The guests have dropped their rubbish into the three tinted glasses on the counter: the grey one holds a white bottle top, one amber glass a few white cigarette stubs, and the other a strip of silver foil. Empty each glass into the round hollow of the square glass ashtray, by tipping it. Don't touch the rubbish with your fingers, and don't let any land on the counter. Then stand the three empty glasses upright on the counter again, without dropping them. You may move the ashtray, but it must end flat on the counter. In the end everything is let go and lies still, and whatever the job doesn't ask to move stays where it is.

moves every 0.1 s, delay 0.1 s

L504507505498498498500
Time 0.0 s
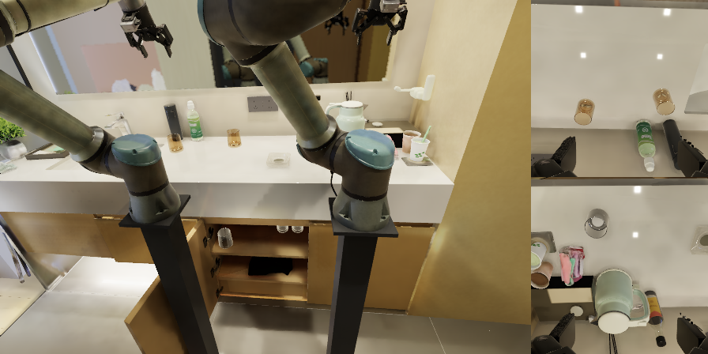C529 R586517490504588547401497514088 L400516512505588548401500511088

L508514509496496496500
L512529519492492492500
L513538524490489490500
L513547532487485486500
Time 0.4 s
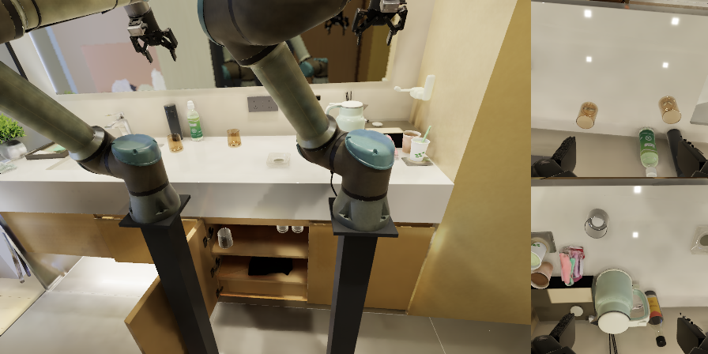C529 R586517490504588547401497514088 L403523517508590542400507504088

L513549533485484484500
L512550535484483483500
L512548534484483483500
L511545533484483484500
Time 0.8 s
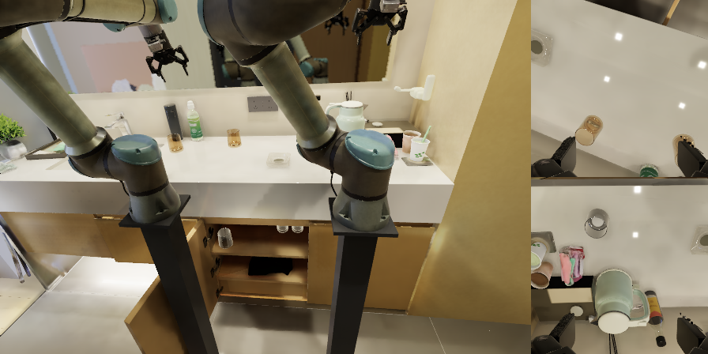C529 R586517490504588547401497514088 L409543530521594526406527478088

L511544532484483483500
L511542531484483483500
L511541531484482483500
L510540531484483484500
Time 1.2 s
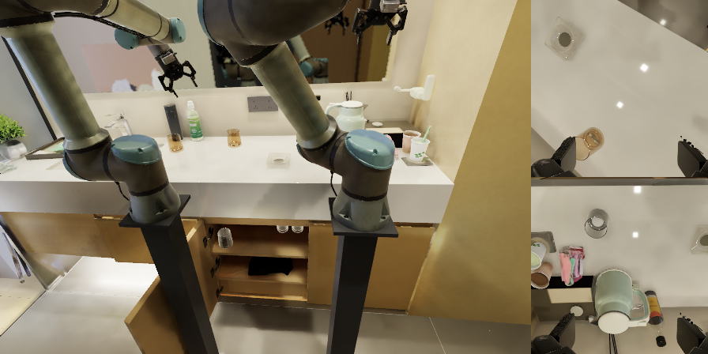C529 R586517490504588547401497514088 L412556540534593514418537456088

L510540532484483484500
L511539532484483483500
L511539532484483483500
L511539532484483483500
